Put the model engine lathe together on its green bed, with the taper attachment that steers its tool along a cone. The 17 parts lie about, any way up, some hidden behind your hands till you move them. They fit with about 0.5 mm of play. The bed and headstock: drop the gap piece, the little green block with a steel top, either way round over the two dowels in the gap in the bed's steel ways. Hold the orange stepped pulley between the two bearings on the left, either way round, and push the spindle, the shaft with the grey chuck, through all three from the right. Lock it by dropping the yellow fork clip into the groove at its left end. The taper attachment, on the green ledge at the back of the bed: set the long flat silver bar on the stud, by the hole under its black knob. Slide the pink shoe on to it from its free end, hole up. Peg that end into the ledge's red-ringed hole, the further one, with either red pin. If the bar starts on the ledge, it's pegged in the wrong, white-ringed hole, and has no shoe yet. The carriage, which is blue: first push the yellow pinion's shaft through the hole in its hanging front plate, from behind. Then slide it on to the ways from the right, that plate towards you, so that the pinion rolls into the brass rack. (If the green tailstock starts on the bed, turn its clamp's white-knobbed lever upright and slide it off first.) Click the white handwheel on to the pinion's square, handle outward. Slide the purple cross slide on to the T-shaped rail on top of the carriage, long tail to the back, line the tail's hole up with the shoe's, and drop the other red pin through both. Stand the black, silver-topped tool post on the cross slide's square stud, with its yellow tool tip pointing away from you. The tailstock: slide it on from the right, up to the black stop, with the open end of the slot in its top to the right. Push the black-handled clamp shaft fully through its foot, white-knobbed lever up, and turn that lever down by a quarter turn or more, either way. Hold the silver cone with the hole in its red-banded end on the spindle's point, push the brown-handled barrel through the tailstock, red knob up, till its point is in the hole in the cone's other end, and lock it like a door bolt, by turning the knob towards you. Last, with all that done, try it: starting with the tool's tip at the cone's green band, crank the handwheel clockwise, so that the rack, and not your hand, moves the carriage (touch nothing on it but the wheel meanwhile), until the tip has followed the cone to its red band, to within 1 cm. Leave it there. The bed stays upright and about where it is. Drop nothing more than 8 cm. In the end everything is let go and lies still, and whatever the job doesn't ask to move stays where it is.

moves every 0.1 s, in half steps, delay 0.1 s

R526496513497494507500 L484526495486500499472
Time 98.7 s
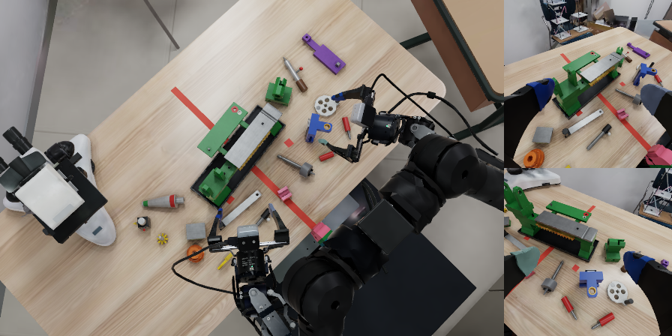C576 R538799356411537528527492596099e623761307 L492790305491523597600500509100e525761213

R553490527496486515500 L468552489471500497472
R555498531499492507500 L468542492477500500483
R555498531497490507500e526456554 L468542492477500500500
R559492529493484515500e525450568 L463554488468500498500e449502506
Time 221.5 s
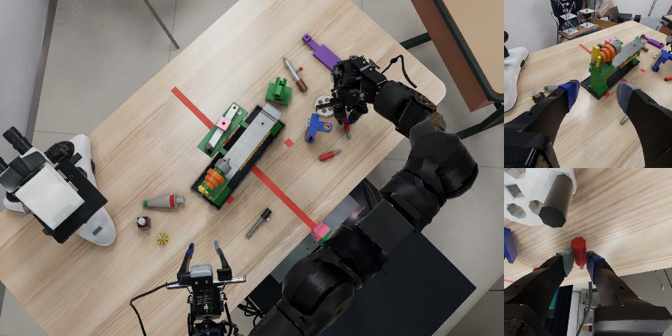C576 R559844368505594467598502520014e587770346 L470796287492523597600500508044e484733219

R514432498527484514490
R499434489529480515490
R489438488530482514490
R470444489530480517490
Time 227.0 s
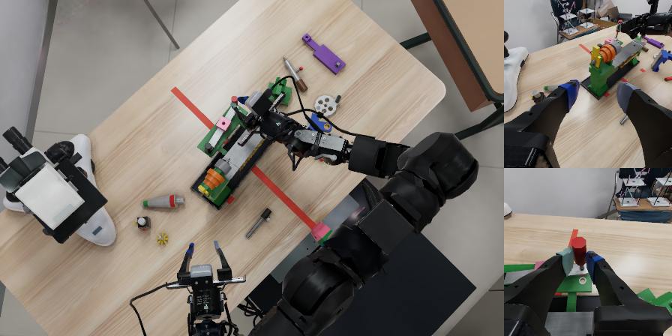C576 R486814373427535559563501578014e574782326 L470796287492523597600500508044e484733219

hold
hold
R498502499
R498504499
R498508499
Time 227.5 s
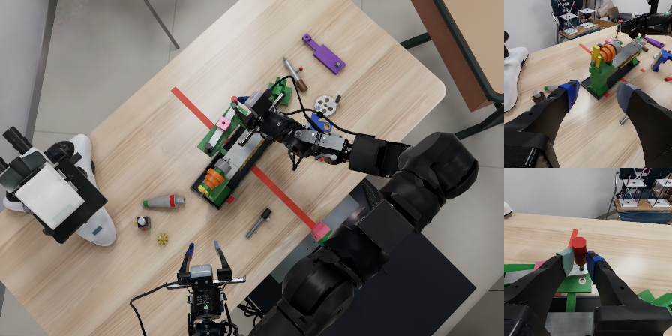C576 R486814373427534559563500578014e574782326 L470796287492523597600500508044e484733219

R498510499
R496510499
R497512500
R500508500
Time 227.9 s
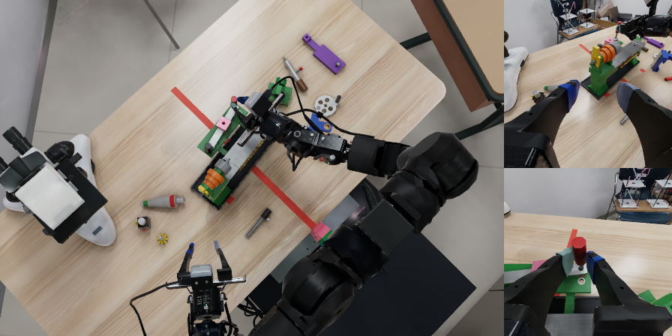C576 R485816374427534559563500578014e573781326 L470796287492523597600500508044e484733219

R500504500
hold
hold
hold
hold
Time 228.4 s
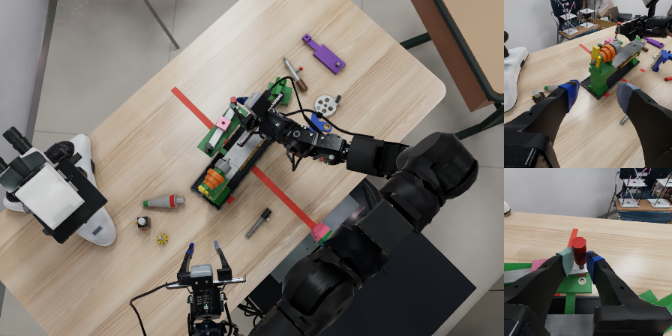C576 R485816374427534559563500578014e573781326 L470796287492523597600500508044e484733219

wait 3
R503502500
R504502498
R504502498
R504502498
R504502498
R504502498
R503504500499500502490
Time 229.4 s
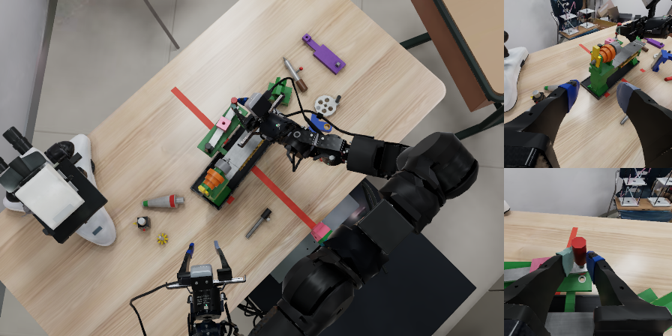C576 R486816373427534559563500578014e573781326 L470796287492523597600500508044e484733219

R500504500
R497508500e498496512
R497512500e496496512
R497512500
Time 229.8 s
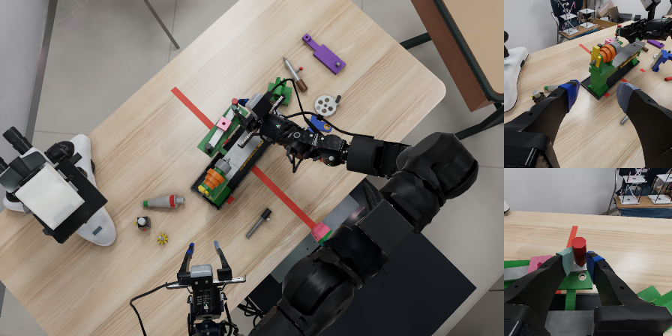C576 R486818373427534559563502577014e572781326 L470796287492523597600500508044e484733219

R497512500
R499512502
R499506502
hold
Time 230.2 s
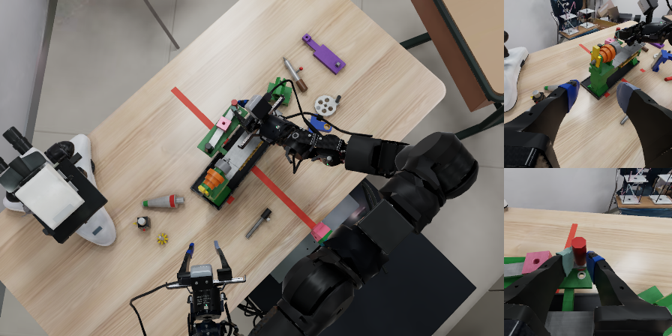C576 R485820373427534559563501578014e571781327 L470796287492523597600500508044e484733219

hold
hold
R500500500502500501518
R500500500500500500518
R500500500498500499513
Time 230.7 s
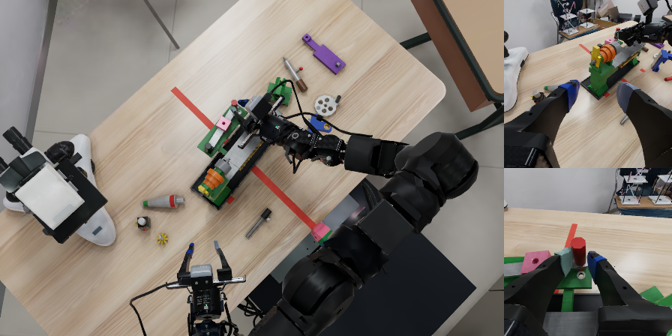C576 R486821374427534559563501578030e572781327 L470796287492523597600500508044e484733219

hold
R514490486
R528484474
R542486467498498496540
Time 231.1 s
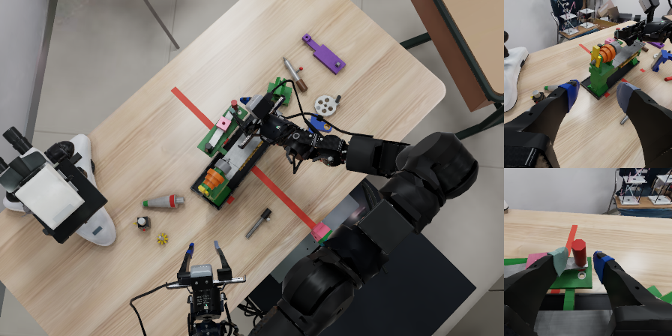C576 R487818373427534559564502577031e574781327 L470796287492523597600500508044e484733219

R546490468496496492540
R546488478492490481535
R548490488488488470516
R551486497488486467506
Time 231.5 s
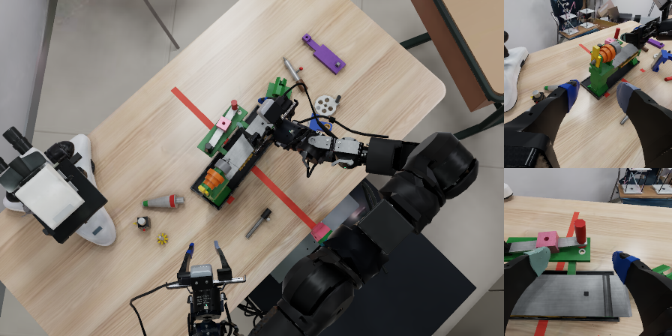C576 R496817367430548553560500580079e585780328 L470796287492523597600500508044e484733219

R549488496487486469500
R551492497487486469500
R548492498487486469500
R548496500488486467500
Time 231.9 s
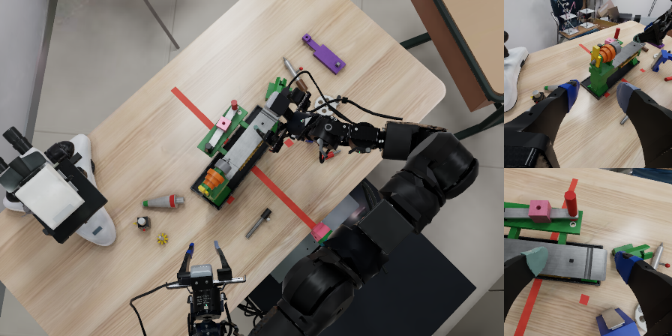C576 R507817365439569540551496586080e591776335 L470796287492523597600500508044e484733219

R547496502488486467500e513482526
R549500503488486467500e508484522
R548500500485488467500
R548504500485488467500
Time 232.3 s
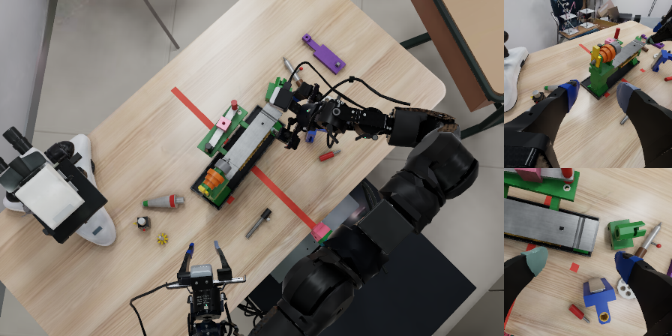C576 R517818364455585526541494591080e593773341 L470796287492523597600500508044e484733219

R546504504487486469500
R546510504488486467500
R549516503486488466500
R530510501492494478500
